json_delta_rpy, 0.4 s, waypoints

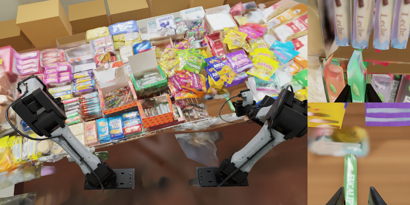R 375 -413 54, 74 17 -65, 26 -97 4, 25. L 302 514 98, -20 -9 -98, 93 29 -22, 16. Camera -44 38 922, 45 1 -89, -2 -100 -2

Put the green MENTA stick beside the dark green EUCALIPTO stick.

{"right": {"position": {"x": -68.2, "y": 58.9, "z": 86.1}, "rotation": {"roll": 6.7, "pitch": 10.2, "yaw": -2.9}, "grip": 0.37}, "left": {"position": {"x": 6.0, "y": 7.2, "z": 39.3}, "rotation": {"roll": 4.1, "pitch": -3.6, "yaw": 0.0}, "grip": 0.00}}
